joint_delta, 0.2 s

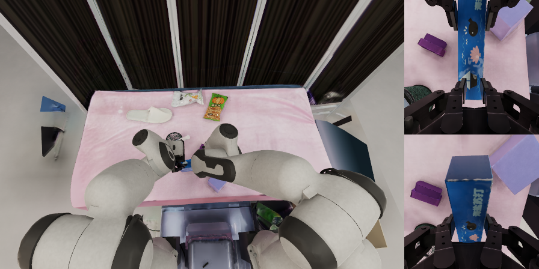R joints 23 1 10 -148 29 155 53, 389 16 128, 0 26 -97, -100 2 0, 41. L joints -15 -6 3 -156 -42 148 69, 386 122 126, 0 -37 -93, -100 0 0, 22. Camera 60 45 1087, 44 -3 -90, -6 -100 0

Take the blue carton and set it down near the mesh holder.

R500500500500500500500460 L502523531519403452622541
